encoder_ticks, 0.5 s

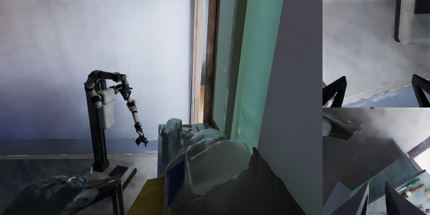R joints -133 34 -135 -49 70 -83 -99, 410 -247 272, 0 0 -100, 38 93 0, 21. L joints -17 38 -65 -82 -24 35 -38, 348 175 -421, -1 -1 -100, -100 1 1, 89. Torso joints 534. Base. Camera 1228 -1765 815, -30 89 -34, 95 32 0
536,2430,516,1496,2843,1108,920,21,1855,2475,1303,1114,1771,2446,1616,89,534,0,0,2048

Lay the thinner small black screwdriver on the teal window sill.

536,2430,516,1496,2843,1108,920,21,1855,2475,1303,1113,1771,2446,1616,89,534,25,3,2066
